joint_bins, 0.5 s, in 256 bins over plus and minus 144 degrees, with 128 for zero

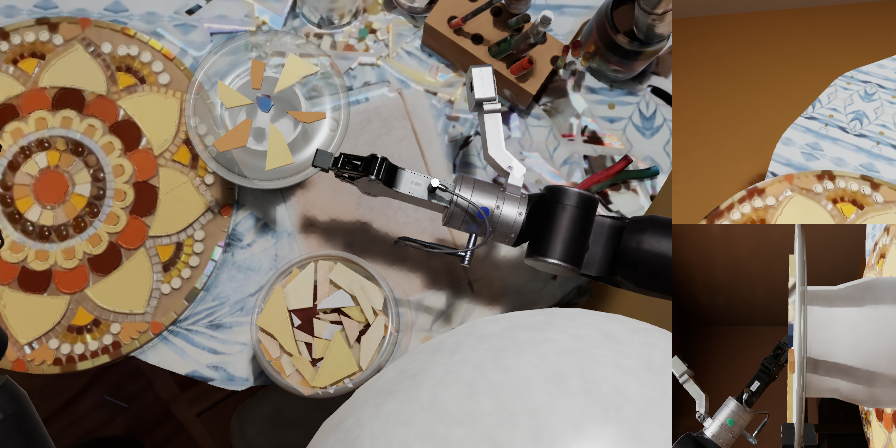R joints -29 42 -23 -115 111 1 20, 341 -89 174, 78 63 0, 0 0 -100, 4. L joints -16 19 8 -103 -28 60 8, 563 233 178, 79 -12 -60, -14 -99 1, 69. Camera 165 15 1019, 13 -9 -99, -56 -83 0

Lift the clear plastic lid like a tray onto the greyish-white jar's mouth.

128 128 128 128 128 128 128 82 128 128 128 128 128 128 128 255
